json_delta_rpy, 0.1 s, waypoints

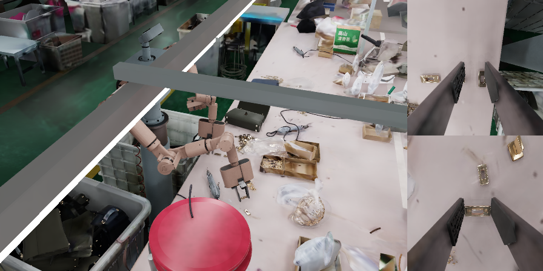R 617 -268 48, 33 -13 -94, -75 -63 -18, 38. L 335 40 44, 0 -18 -98, -100 -4 1, 30. Camera 872 -1534 1286, -28 78 -56, 94 34 0

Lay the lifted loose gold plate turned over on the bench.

{"right": {"position": {"x": -14.4, "y": 8.6, "z": 5.4}, "rotation": {"roll": 7.7, "pitch": -2.6, "yaw": 4.7}, "grip": 0.38}, "left": {"position": {"x": 9.0, "y": -12.2, "z": 6.1}, "rotation": {"roll": -7.3, "pitch": -0.2, "yaw": 0.5}}}
